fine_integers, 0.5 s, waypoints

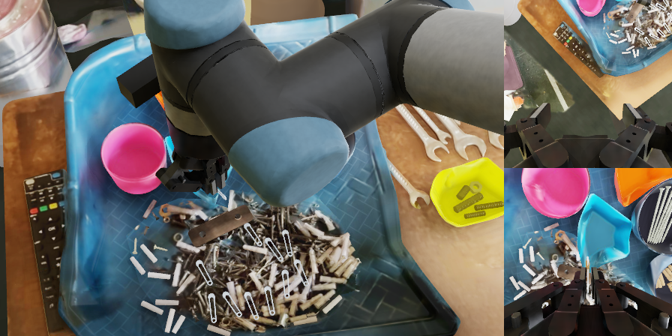R 416 40 97, 0 0 -100, 51 -86 0, 6. L 335 277 305, 0 0 -100, -66 -75 0, 85. Camera 84 58 742, 46 -9 -88, -19 -98 0
41643,3963,9680,-30256,-8345,19,568,33512,27673,30542,29394,-11026,-26,8495

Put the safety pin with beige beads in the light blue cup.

45718,4718,9850,-31177,-4037,70,0,33510,27674,30539,29395,-11026,-27,8494
